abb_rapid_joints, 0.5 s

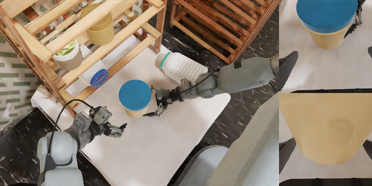R joints -57 46 -25 80 33 16 -8, 423 -85 51, 62 65 -43, 73 -69 1, 99. L joints 23 -45 29 -88 -21 14 57, 435 47 189, 0 -71 -71, -100 1 0, 100. Camera 179 222 1057, 26 -32 -91, -77 -63 0
T_ROB_R: MoveAbsJ [-57.0,45.5,-24.6,80.3,32.8,15.9,-8.3], vmax, fine, tool0;
T_ROB_R: g_MoveTo 99.1;
T_ROB_L: MoveAbsJ [23.1,-44.6,28.7,-87.7,-20.7,13.9,57.5], vmax, fine, tool0;
T_ROB_L: g_MoveTo 99.7;

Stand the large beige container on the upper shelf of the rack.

T_ROB_R: MoveAbsJ [-70.2,27.2,-13.2,106.9,43.1,11.3,6.7], vmax, fine, tool0;
T_ROB_R: g_MoveTo 58.4;
T_ROB_L: g_MoveTo 99.9;
